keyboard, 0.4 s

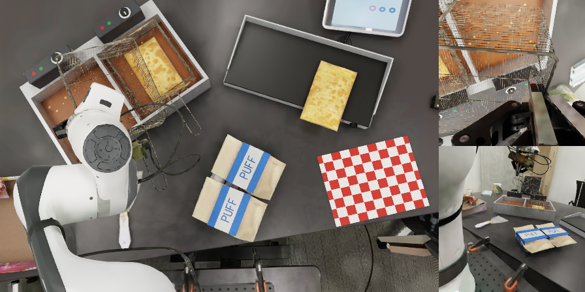R -363 738 168, -52 79 32, -82 -35 -46, 5. Camera 1072, -5 99 13, 100 5 0

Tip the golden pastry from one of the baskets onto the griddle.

> a43 f18 s6 i1 q2 l6 x4
